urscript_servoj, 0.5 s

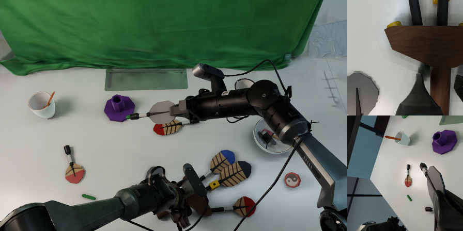R joints 19 101 -83 53 47 -20, 375 -3 239, 23 79 -56, 35 -61 -72, 2. L joints -57 105 -57 1 29 7, 209 -16 17, 13 -24 -96, -89 -46 -1, 45. Camera 12 15 824, 51 -2 -86, -1 -100 2
servoj([0.3247, 1.7693, -1.4459, 0.9250, 0.8148, -0.3513]) # right
rq_move(249) # right
servoj([-0.9954, 1.8342, -0.9961, 0.0189, 0.4975, 0.1240]) # left
rq_move(140) # left

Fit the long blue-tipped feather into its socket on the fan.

rq_move(255) # right
servoj([-0.9927, 1.8305, -1.0001, 0.0024, 0.4951, 0.1300]) # left
rq_move(138) # left
